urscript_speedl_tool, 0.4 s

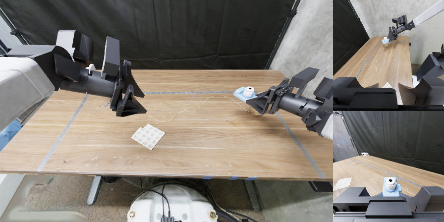R 328 370 397, -54 19 82, 84 1 54, 49. L -80 291 303, 86 45 24, 20 13 -97, 59. Camera 533, -1 73 68, 100 2 0

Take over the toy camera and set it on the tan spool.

speedl(in_tool([-0.019, 0.110, -0.011, -0.26, 0.00, 0.03]), a=5) # right
rq_move(232) # right
speedl(in_tool([-0.003, 0.001, -0.004, 0.01, -0.03, -0.02]), a=5) # left
rq_move(50) # left
